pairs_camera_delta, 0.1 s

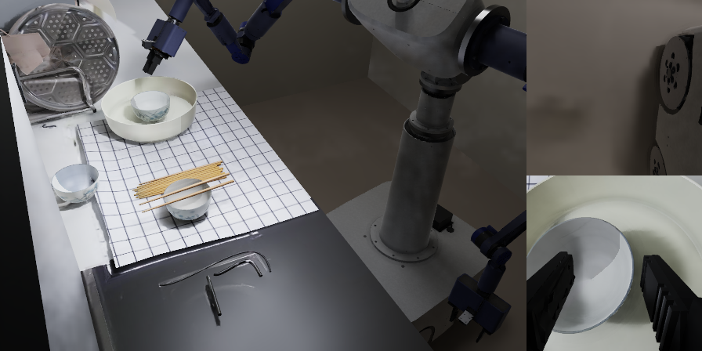R -342 -319 1563, -48 87 8, -52 -35 78, 32. L 589 443 1519, -11 82 56, -62 -50 60, 82. Base. Camera 893, 0 -78 -63

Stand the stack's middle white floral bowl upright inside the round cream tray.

R: position x=+12 y=-29 z=-9 rotation rx=-0.1 ry=-0.1 rz=+0.3 grip=+1
